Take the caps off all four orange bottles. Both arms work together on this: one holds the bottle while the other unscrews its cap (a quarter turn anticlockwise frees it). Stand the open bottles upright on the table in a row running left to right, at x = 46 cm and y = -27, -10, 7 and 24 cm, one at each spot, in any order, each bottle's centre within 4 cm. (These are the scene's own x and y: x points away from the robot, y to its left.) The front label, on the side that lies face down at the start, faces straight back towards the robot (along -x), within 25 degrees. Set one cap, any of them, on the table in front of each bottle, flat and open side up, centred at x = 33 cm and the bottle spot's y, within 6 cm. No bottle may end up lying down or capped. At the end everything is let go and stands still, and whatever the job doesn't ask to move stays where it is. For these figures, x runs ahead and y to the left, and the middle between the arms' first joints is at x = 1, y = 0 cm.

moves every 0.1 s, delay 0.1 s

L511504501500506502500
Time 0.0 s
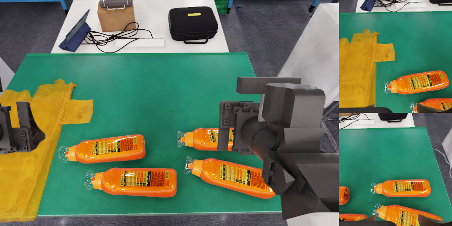C553 R538603306501564576600499499072 L414603311502564576600499498073

L521509503500513504500
L542518505500524508500
L555528506499533511500
L566540506497539514500
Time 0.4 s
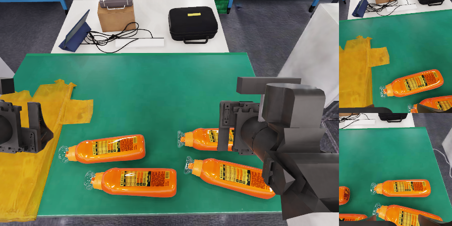C553 R538603306501564577600499499072 L423602313510562578599504485073

L569550506496542515500
L571554504496544516500
L571554502498545517500
L572552501500546516500
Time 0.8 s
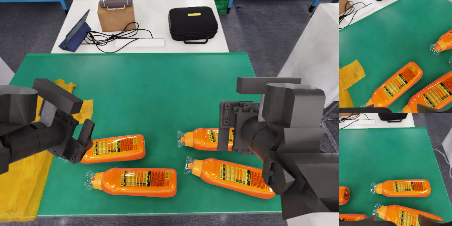C553 R538603306501564577600499499072 L447612315533565568582516445073

L572552501501546516500
L572552500501546516500
L573549500503547515500
L576545502505547513500
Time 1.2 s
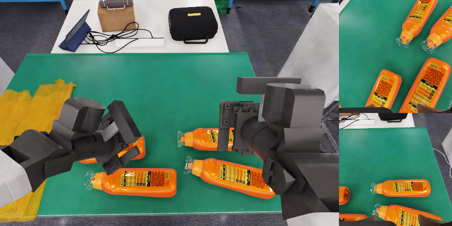C553 R538603306501564577600499499072 L472627315549573548545525415073

L576545501506547511500
L572551501505544510500
L567556499504541510500
L551554499503531508500
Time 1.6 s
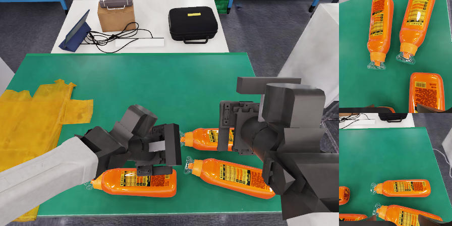C553 R538603306501564577600499499072 L497640315557577527501532405073

L539549499501522506500
L524539498500513504500
L518531500500507502500
L511523499499505501500
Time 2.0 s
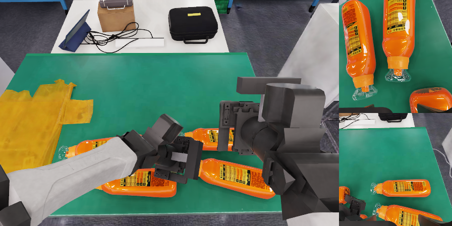C553 R538603306501564577600499499072 L509652315558580517480534408073

L507518497499504501500
L505516496498503501500
L503516495498503501500
L502517494498503502500
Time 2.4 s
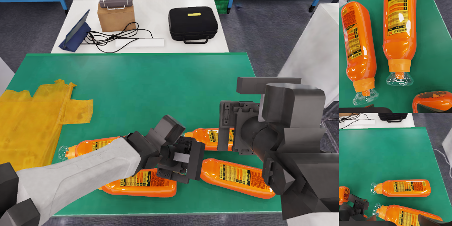C553 R538603306501564577600499499072 L511653316558579517479535409073

L502517494497503502500
L501517494497502502500
L500513494497502502500
L499510494497501502500
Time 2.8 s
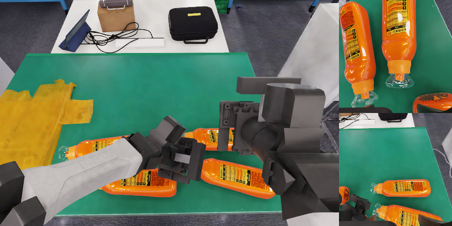C553 R538603306501564577600499499072 L512655316559579517478536409073

L498509493497501502500
L497508494497500502500
L496507494497500502500
L495506495498499502500
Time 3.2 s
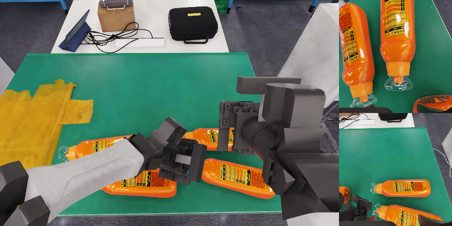C553 R538603306501564577600499499072 L512656316559579516477535409073

L495505496498499502500
L495505496498499502500
L495505496498499502500
L495505496
L495505496
L495505496
L495505496
L496505496
L496505497
L496505497
L496504497
L496504497
L496504497
L496504497
L496504497
L496504497
L496504497
L496504497
L496504497
L505512497
L512518497
L517523498
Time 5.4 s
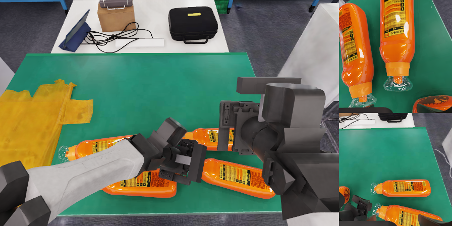C553 R538603306501564577600499499072 L513657316559579516477535409073

L515521498
L513519501
L512521502
L513523502
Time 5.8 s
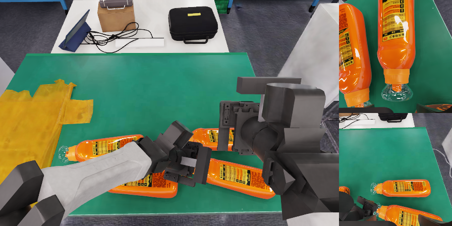C553 R538603306501564577600499499072 L516659316559579515477535409072

L511525501
L507525499499500503500
L503526498498499504500
L500528498497499505500
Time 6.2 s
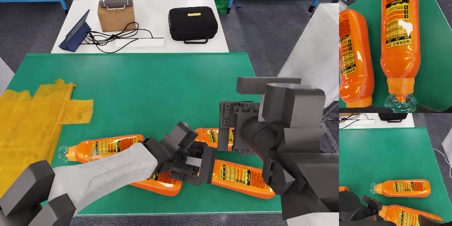C553 R538603306501564577600499499072 L521660317561577516478537410072

L500530499497499505500
L499530500498499505500
L496529500498499505500
L492528499497499506500
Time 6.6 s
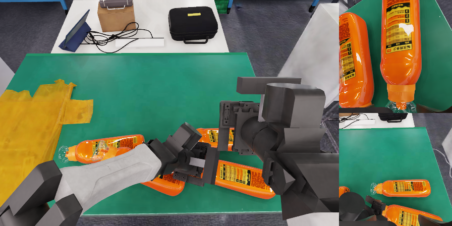C553 R538603306501564577600499499072 L524661317563576516478537410072

L490527499497499507500
L489527499497499507500
L488527499497499507500
L488527499497499507500
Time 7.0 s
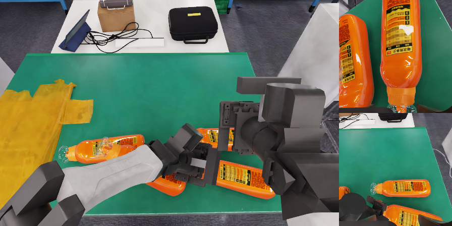C553 R538603306501564577600499499072 L525662316563576516478538410072

L488526499497499507500
L487526499497499507500
L487526500497499507500
L488526499497499507500
L487526499497499507500
L487526500497499507500
L487527500497499507500
L500500500500500500500
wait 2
L498502501
L498502501
L498502501
L497501502
L495500502
L493500502
L491499502
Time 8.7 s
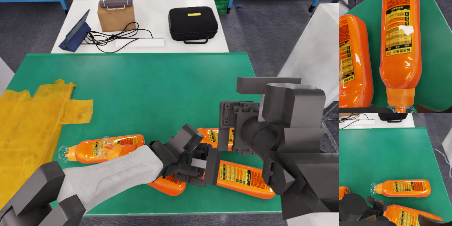C553 R538603306501564577600499499072 L525662316563576516479537410072

L489498502
L488498502
L487497503
L486496503
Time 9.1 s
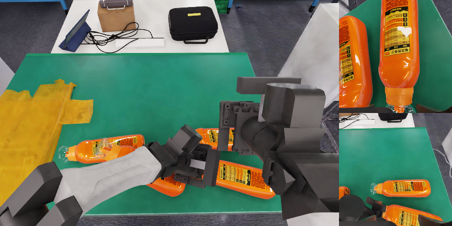C553 R538603306501564577600499499072 L524661315564575516478537410072

L486494504
L486493506
L486490507
L485488507
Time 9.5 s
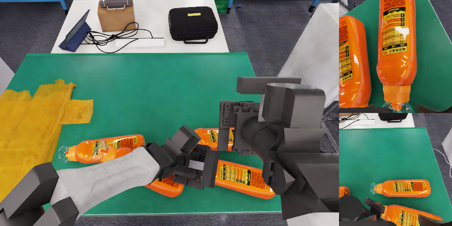C553 R538603306501564577600499499072 L523661314564575515478537410072

L483486507498499505500
L482484507494499508500
L483481507492499511500
L485480508491500511500
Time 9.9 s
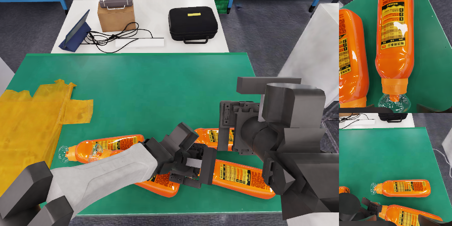C553 R538603306501564577600499499072 L519660313559580512478530407072

L490477512492500509500
L491473515493500507500
L494470516494500505500
L496467516495500504500
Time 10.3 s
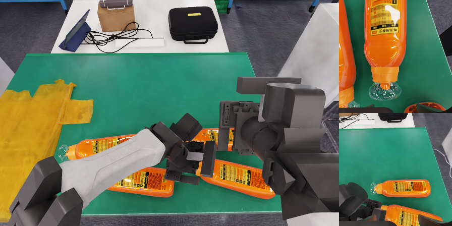C553 R538603306501564577600499499072 L514661313545590499476511404072

L501470515
L503473514502502497500
L505477514504502495500
L509477518506502493500
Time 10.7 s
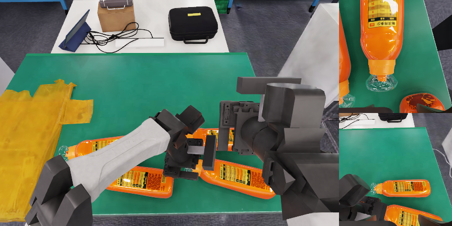C553 R538603306501564577600499499072 L511660312537593491477500403072

L513476523508502491500
L515476525510502490500
L514477523509502491500
L512483518508501492500
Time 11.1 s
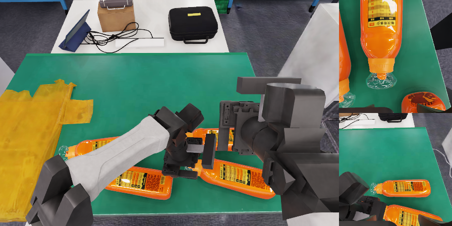C553 R538603306501564577600499499072 L511658313537592491476500403072

L512486513506501493500
L510491508504501495500
L508492505503501496500
L506492504503500497500
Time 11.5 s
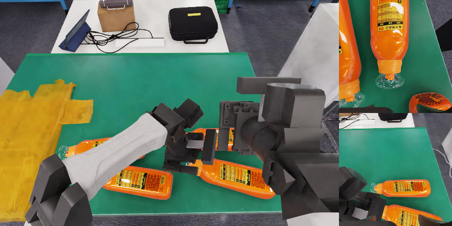C553 R538603306501564577600499499072 L513656316541591494475505403072

L504494502
L502495500
L500496499
L499496499
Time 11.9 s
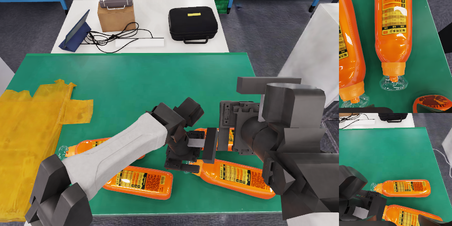C553 R538603306501564577600499499072 L514655317543590496475507403072

L498496499
L498496498
L498496498
L498498498
L497501499
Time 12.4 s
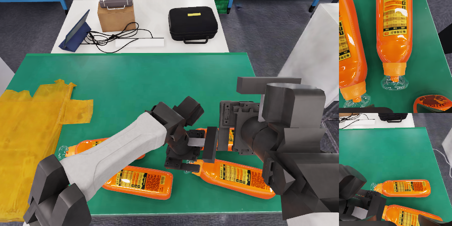C553 R538603306501564577600499499072 L514653317544590497475508403072

L497504498
L498505498
L498504499
L499502500
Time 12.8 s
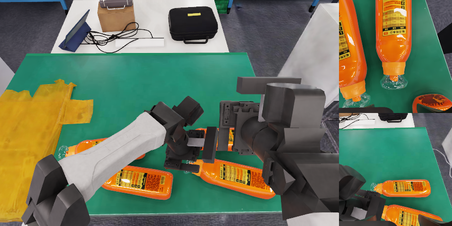C553 R538603306501564577600499499072 L514653317543590496475508403072

L499502500
L499502500
L499502500
L499502500
L499502500
L499502500
L499502500
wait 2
L506514501499501499500
L511525502499501497500
L515532503498501496500
L515538503498501496500
L514539500497501497500
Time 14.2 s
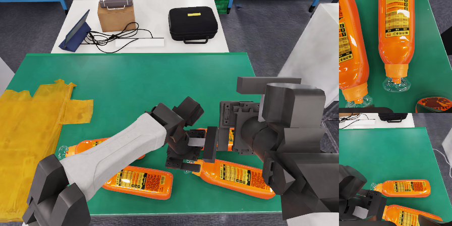C553 R538603306501564577600499499072 L515655318545589498476510404072

L513537498497501498500
L513532497497501498500
L513529496497502498500
L511525494497502499500
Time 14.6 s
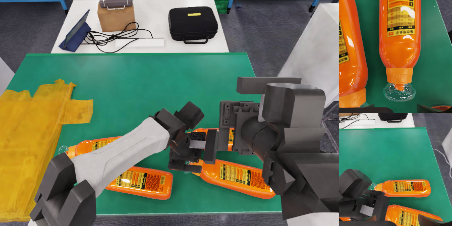C553 R538603306501564577600499499072 L517661319546589498477510403072

L511524494497502499500
L512524494497502499500
L512524494497502499500
L512523495497502499500
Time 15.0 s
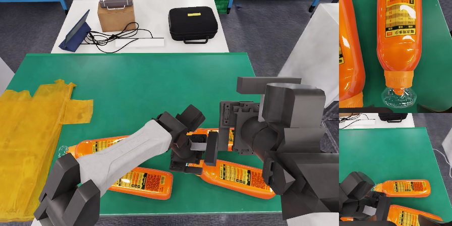C553 R538603306501564577600499499072 L518664319546589497476509403072

L512518496498502498500
L512513498499501497500
L512509499499501497500
L511510498499502497500
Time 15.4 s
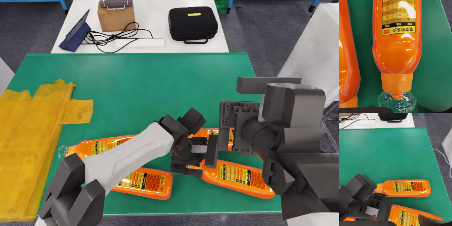C553 R538603306501564577600499499072 L518667318545589496476508403072

L510510497499502498500
L510510497499502498500
L508509497
L506507498
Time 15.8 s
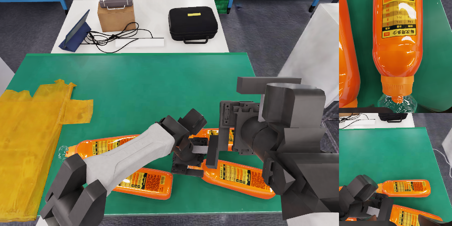C553 R538603306501564577600499499072 L520668318546589496476508403072

L503502500
L502499502
L501497503
L500499502
